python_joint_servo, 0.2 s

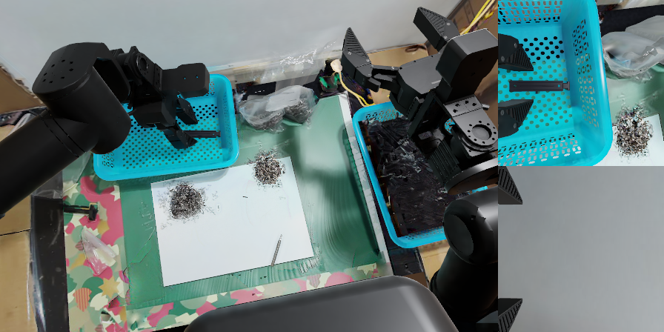R joints 6 -8 -13 -160 -17 73 3, 480 -248 273, 96 10 -26, 11 -99 2, 108. L joints -67 40 -79 -98 3 44 -71, 450 88 26, -5 -25 -97, -98 20 -1, 37. Camera 152 17 773, 26 -5 -97, -19 -98 0
right.servo_j([0.111, -0.137, -0.224, -2.798, -0.298, 1.281, 0.047])
right.gripper.move(0.108)
left.servo_j([-1.169, 0.692, -1.382, -1.718, 0.056, 0.763, -1.233])
left.gripper.move(0.037)

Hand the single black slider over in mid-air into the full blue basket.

left.servo_j([-1.166, 0.693, -1.382, -1.721, 0.056, 0.764, -1.231])
left.gripper.move(0.000)
